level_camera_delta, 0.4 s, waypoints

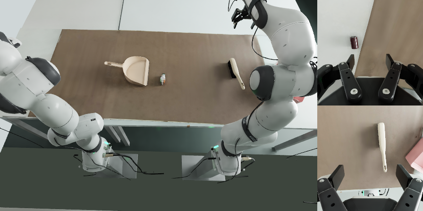R 460 688 811, 3 100 -2, 100 -4 -9, 88. L -783 882 654, -1 100 -2, 97 1 22, 66. Camera 1060, 1 90 44, 100 -1 0

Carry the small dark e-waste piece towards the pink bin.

L439590477502494499499
